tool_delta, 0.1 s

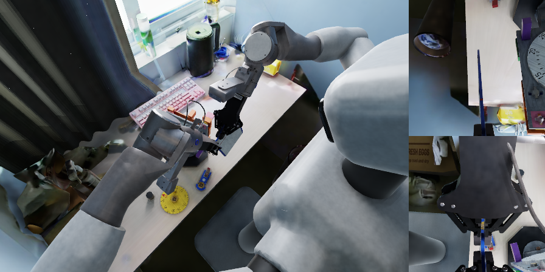R 49 532 325, -37 77 -52, -76 8 65, 4. L 32 542 304, 42 81 40, -76 7 65, 4. Camera 798, 0 85 52, 100 0 0

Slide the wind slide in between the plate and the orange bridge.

R500500500500500500496 L499500499500500500513
